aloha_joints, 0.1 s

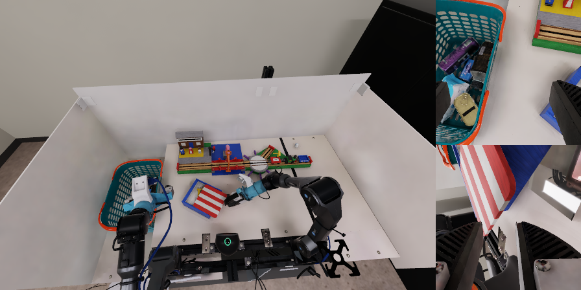R joints 19 106 -44 80 64 -52, 198 18 64, -22 86 -46, 9 -45 -89, 29. L joints 2 39 -47 5 57 -7, 213 326 225, 70 12 -71, 17 -99 1, 89. Camera -68 77 866, 62 -3 -79, -7 -100 -1
[0.039, 0.684, -0.814, 0.091, 0.998, -0.117, 0.96, 0.337, 1.854, -0.761, 1.389, 1.113, -0.908, 0.31]

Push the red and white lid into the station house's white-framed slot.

[0.039, 0.684, -0.814, 0.091, 0.998, -0.117, 0.97, 0.431, 1.894, -0.777, 1.478, 1.067, -0.938, 0.32]
